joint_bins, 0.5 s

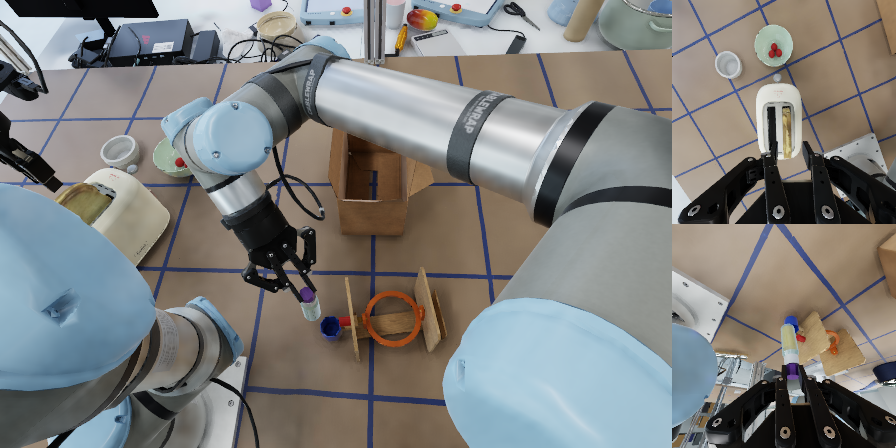R joints 140 -60 74 -65 -85 8, 207 112 187, -48 -43 -77, 66 -75 0, 21. L joints -43 -75 -111 -83 90 72, 358 567 286, 0 1 -100, -41 -91 -1, 41. Camera 1 -2 775, 49 10 -87, 6 -100 -8

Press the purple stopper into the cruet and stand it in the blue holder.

128 124 135 125 128 127 0 128 128 128 128 128 128 119
